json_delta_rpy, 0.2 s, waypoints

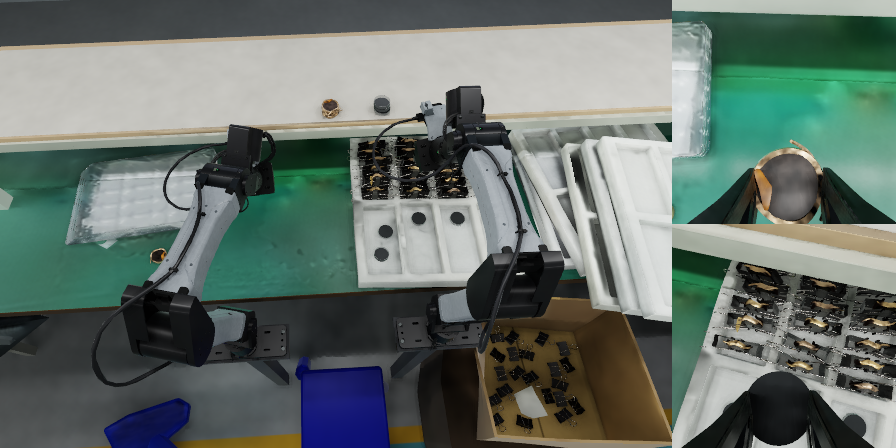R 343 -207 248, 55 16 -82, 24 -97 -3, 34. L 327 184 217, 61 5 -79, 6 -100 -2, 40. Camera -190 24 918, 48 -3 -88, -6 -100 0

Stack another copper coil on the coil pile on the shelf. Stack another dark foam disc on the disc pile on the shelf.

{"right": {"position": {"x": 83.6, "y": 58.8, "z": 77.2}, "rotation": {"roll": -0.9, "pitch": -2.4, "yaw": -1.6}, "grip": 0.30}, "left": {"position": {"x": 74.5, "y": -109.0, "z": 87.9}, "rotation": {"roll": -0.5, "pitch": -2.9, "yaw": -22.5}, "grip": 0.35}}
